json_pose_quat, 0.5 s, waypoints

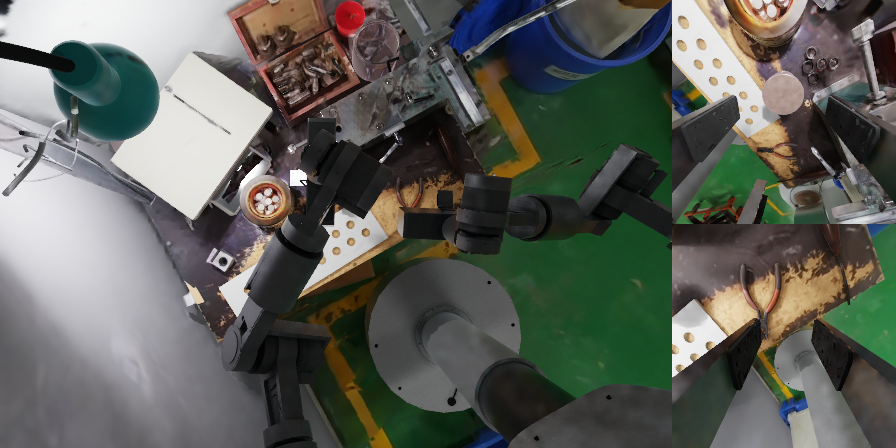R 404 -37 97, 15 -10 -98, -53 -85 1, 44. L 558 128 151, 0 1 -100, 86 -50 -1, 80. Camera 454 157 1025, 3 -1 -100, -49 -87 0
{"right": {"position": [0.404, -0.037, 0.097], "rotation": [0.028, 0.958, -0.273, 0.085], "gripper": 0.044}, "left": {"position": [0.558, 0.128, 0.151], "rotation": [0.004, -0.867, -0.498, 0.000], "gripper": 0.080}}

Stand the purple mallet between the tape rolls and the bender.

{"right": {"position": [0.397, -0.051, 0.116], "rotation": [0.025, 0.958, -0.274, 0.083]}, "left": {"position": [0.559, 0.130, 0.174], "rotation": [0.003, -0.867, -0.499, -0.002]}}
